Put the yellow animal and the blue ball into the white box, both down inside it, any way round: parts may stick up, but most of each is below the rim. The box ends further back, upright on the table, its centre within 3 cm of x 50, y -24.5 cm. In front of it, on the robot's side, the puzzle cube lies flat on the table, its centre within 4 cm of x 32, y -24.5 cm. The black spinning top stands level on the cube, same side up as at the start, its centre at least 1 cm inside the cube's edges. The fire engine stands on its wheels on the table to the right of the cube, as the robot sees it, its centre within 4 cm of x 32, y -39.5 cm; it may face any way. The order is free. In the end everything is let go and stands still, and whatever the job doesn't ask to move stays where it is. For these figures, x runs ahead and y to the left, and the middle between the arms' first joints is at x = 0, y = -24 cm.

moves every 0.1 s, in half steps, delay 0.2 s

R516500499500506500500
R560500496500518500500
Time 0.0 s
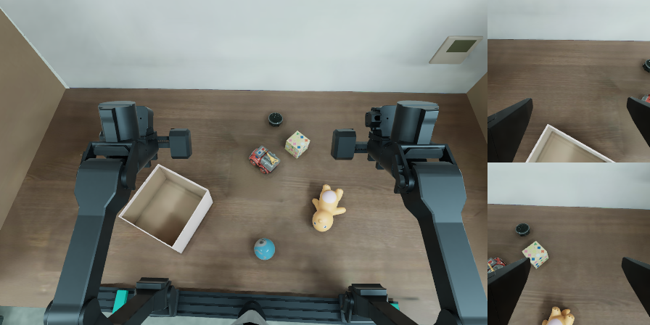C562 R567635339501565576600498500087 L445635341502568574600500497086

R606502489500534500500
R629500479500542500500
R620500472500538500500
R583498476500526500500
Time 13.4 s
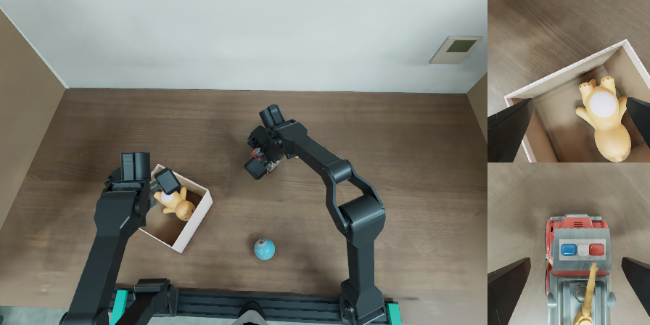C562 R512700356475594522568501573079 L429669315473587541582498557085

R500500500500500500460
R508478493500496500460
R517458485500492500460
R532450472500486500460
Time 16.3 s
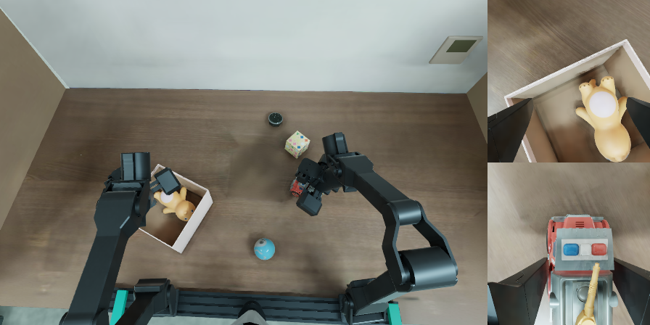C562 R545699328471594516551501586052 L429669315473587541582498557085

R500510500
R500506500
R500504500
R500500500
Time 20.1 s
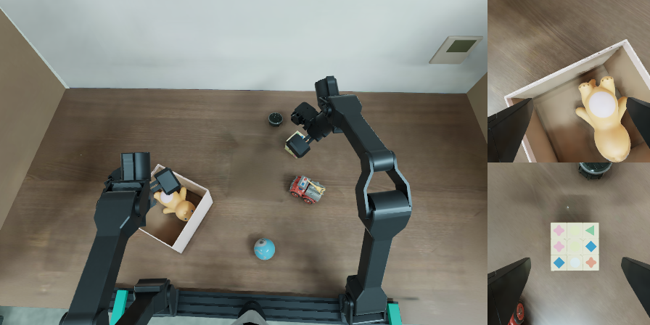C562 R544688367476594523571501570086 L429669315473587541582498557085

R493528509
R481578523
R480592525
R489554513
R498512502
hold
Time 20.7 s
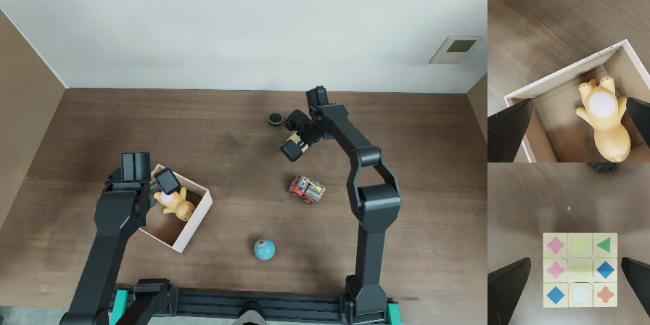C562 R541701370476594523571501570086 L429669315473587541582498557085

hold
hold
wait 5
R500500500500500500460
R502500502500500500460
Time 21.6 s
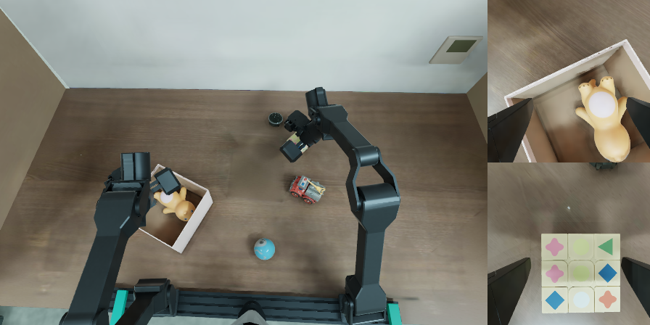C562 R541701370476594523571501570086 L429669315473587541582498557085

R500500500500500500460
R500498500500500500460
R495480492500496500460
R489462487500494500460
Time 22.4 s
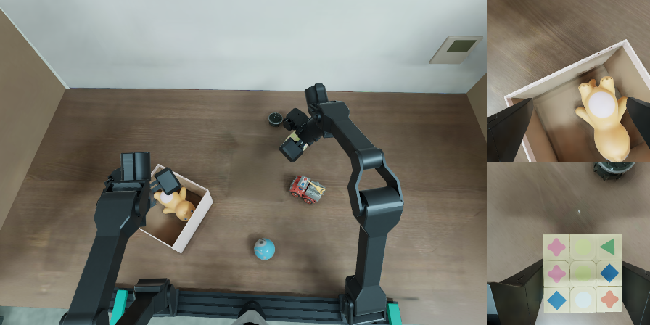C562 R538694366475594521567501574051 L429669315473587541582498557085

R480478475500488500490
R493492490
hold
hold
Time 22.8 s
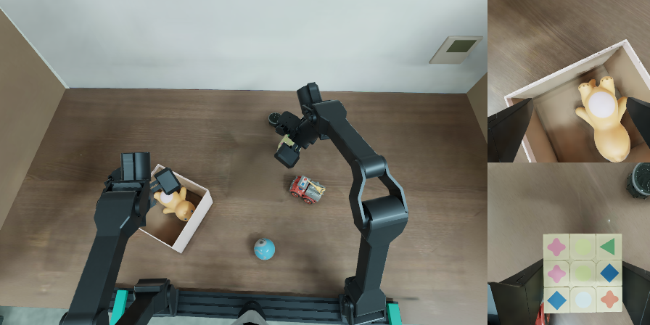C562 R532687359472594518557501582051 L429669315473587541582498557085

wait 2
R481506487502490500490
R434528446500464498490
R389550397500434496490
R374562360500418498490
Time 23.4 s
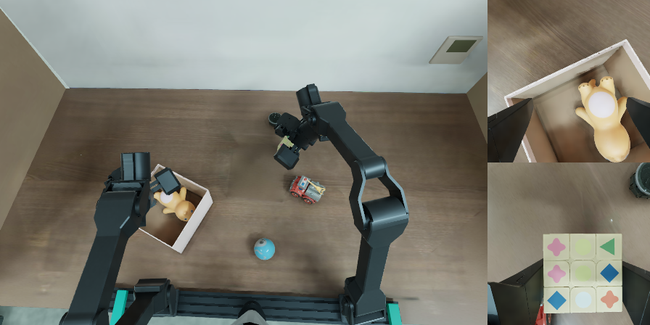C562 R529689357472594517553501585051 L429669315473587541582498557085

R395556361500424500490
R437538402500448500490
R475516458500478500490
R495502492
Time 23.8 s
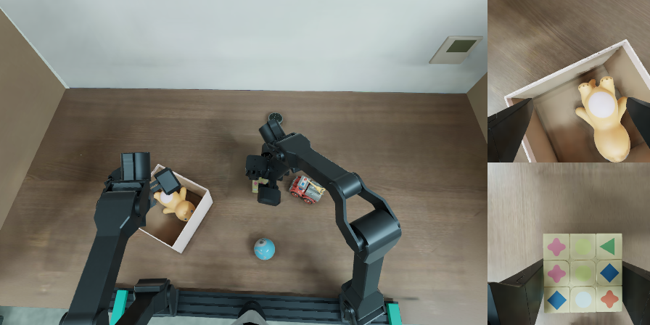C562 R508699332468595500505501600051 L429669315473587541582498557085

hold
hold
hold
hold
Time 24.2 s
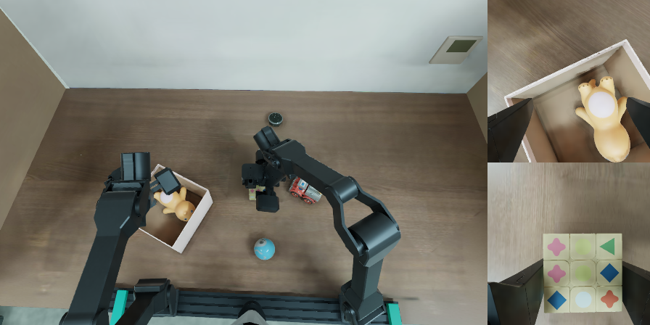C562 R507700329468595499500501600051 L429669315473587541582498557085

R500504500
R500508498
R502510498
R500510498
R500508498
R500504500
hold
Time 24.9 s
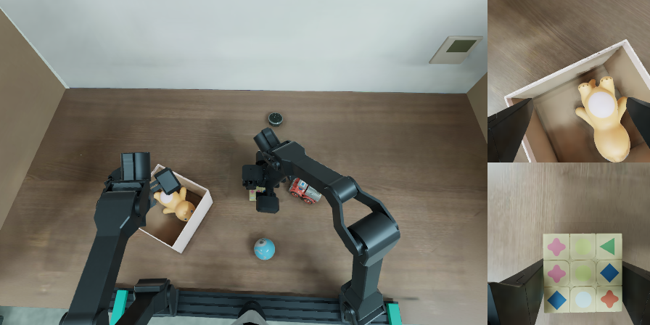C562 R507701329467594499500501600051 L429669315473587541582498557085

hold
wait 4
R500502500502500500536
R502502498502500498536
R504470498500502500533
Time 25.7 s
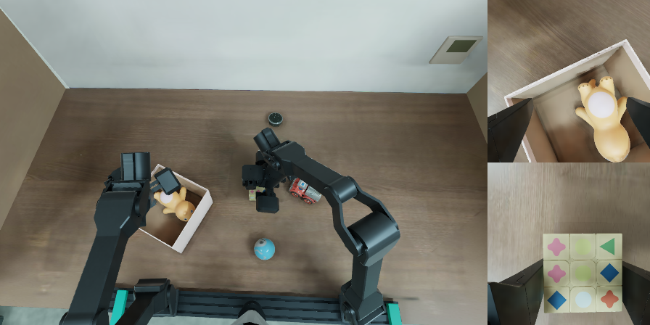C562 R507701329467594500500501600053 L429669315473587541582498557085

R508436497500504502512
R508412499502512506500
R506406498501520508500
R502440500500516506500
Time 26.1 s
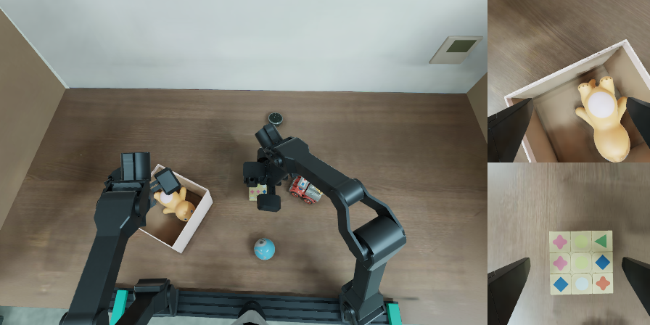C562 R508694329467594500502501600086 L429669315473587541582498557085

R500478500
hold
hold
R499500520502506502500
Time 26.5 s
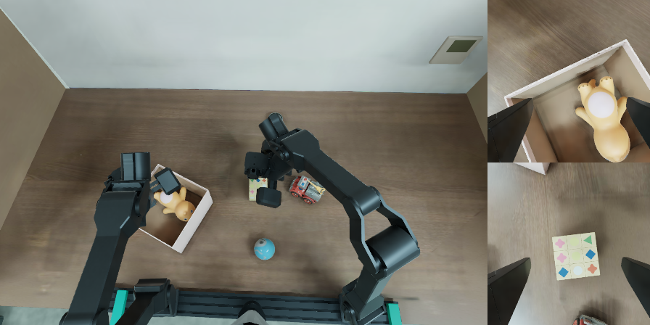C562 R508684329464593503511501599086 L429669315473587541582498557085

R499502574507524508500
R507506642511546513500
R523510695513566519500
R545514722516574525500
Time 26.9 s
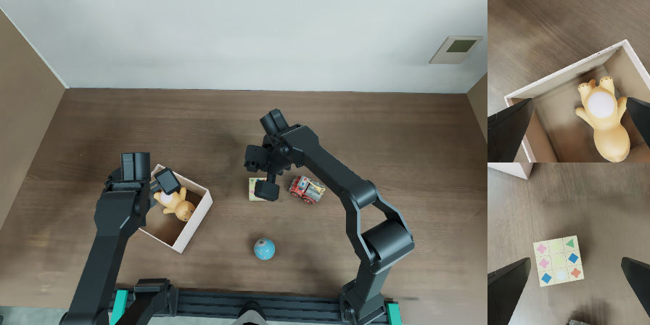C562 R508685338462592509521499598086 L429669315473587541582498557085

R567520720516574529500
R579522695516568529500
R576520649514554525500
R550512591509534515500
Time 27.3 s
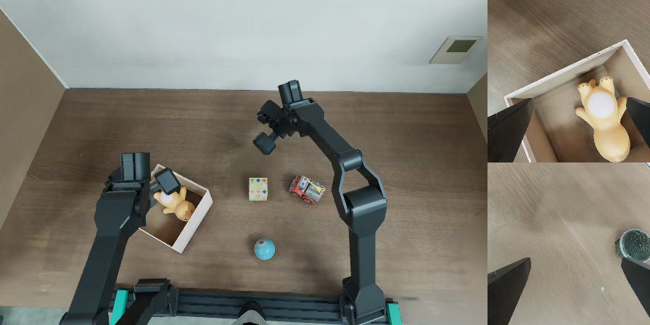C562 R517690381460583539566497575086 L429669315473587541582498557085

R520504535504514506500
R503498508
hold
hold
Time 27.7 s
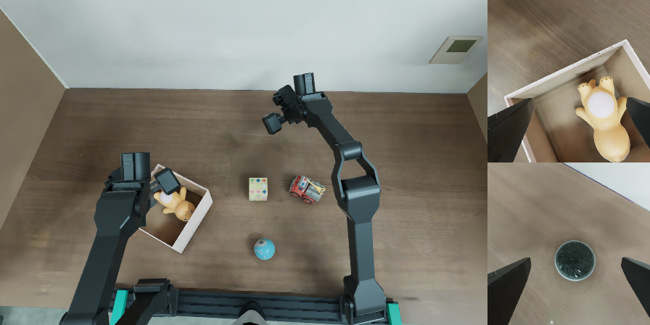C562 R525694397462577551581500559086 L429669315473587541582498557085

hold
hold
R497520508
R493560522
R492572525
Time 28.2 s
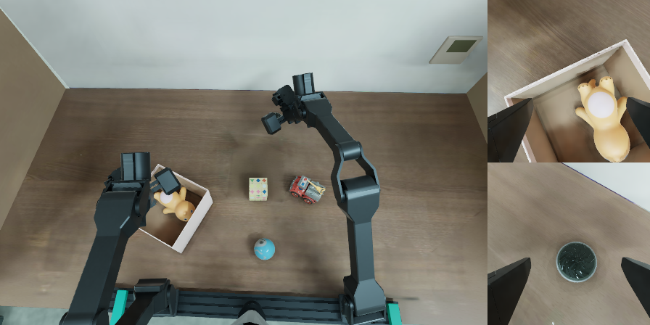C562 R525694397462577551581500559086 L429669315473587541582498557085

R495544512
R498508504
R500494502
hold
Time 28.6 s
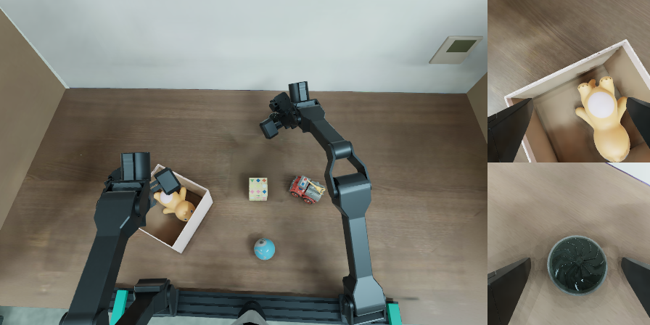C562 R524704400462577551581500559086 L429669315473587541582498557085

hold
hold
hold
R500498500500500500460
R500500500500500502460
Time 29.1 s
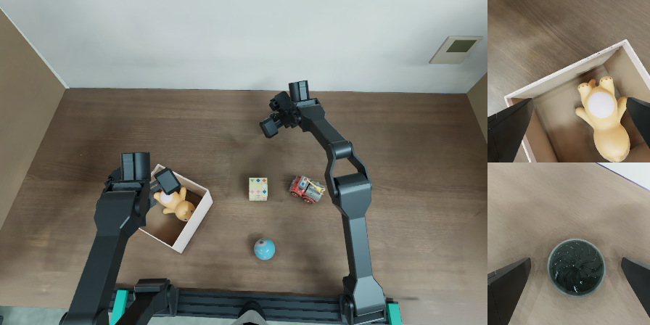C562 R524704400462577551581500559086 L429669315473587541582498557085

R500500500500500500460
R498498500500500500460
R497470492500500500460
R497442484500502500460
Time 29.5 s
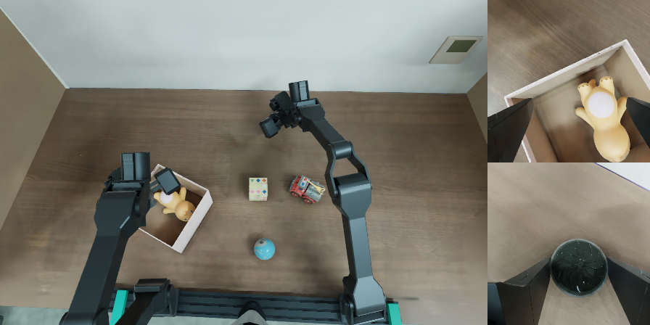C562 R524704400462577551581500559047 L429669315473587541582498557085

R491426454500510502460
R481428425500518502490
R476436407498522502490
R476436407498522502490
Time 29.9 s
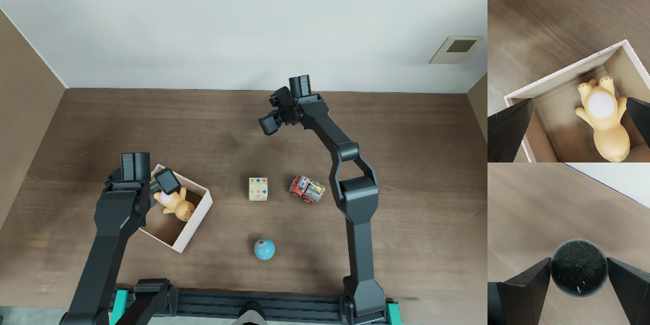C562 R522693394464577553583501555047 L429669315473587541582498557085

R478440415500520502490
R483446421500518500490
R491472454500510500490
R497488486
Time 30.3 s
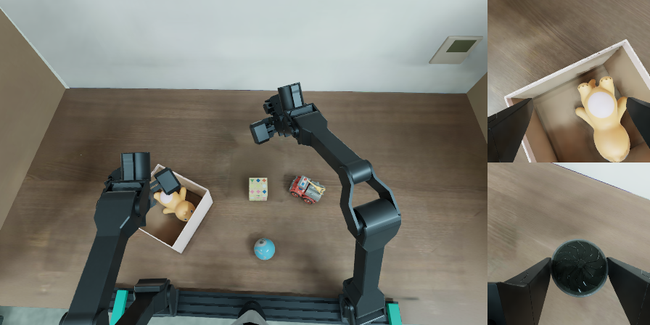C562 R518679377472577558590501543047 L429669315473587541582498557085

hold
hold
hold
hold
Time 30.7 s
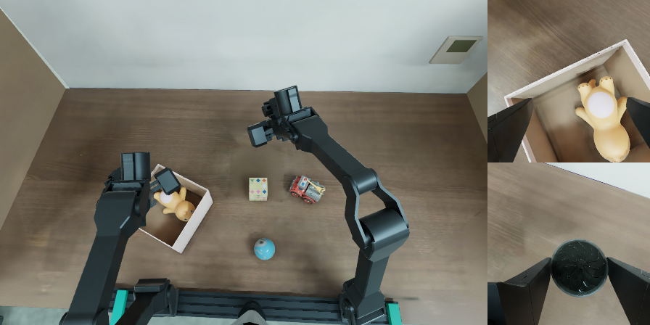C562 R517676373474577559592501540047 L429669315473587541582498557085

R495504490498502500490
R480512465498504500490
R461522432496506500490
R452530405496510500490
R452534387496512500490
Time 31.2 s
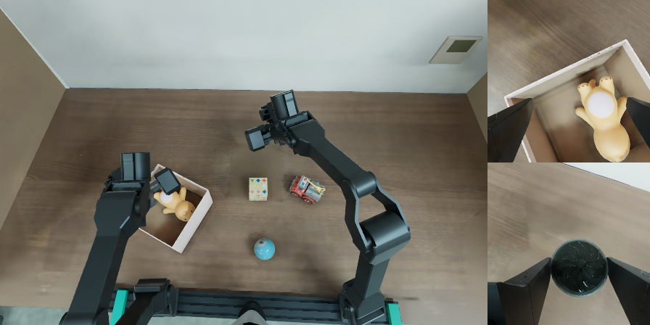C562 R514678368475577558592501539047 L429669315473587541582498557085

R464538376498514500490
R478538377500514500490
R489534391502512502490
R498528416502508502490
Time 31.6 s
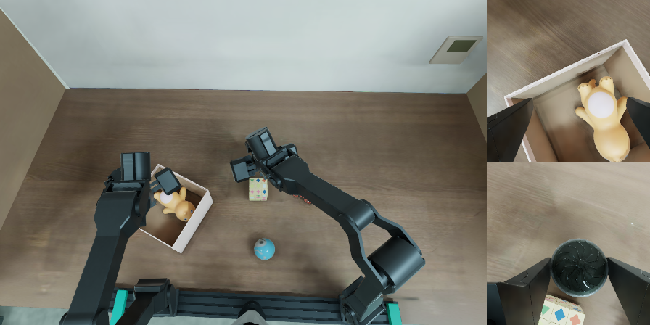C562 R506684345480578559595500531047 L429669315473587541582498557085

R503516450
R503506480
R500500496
hold
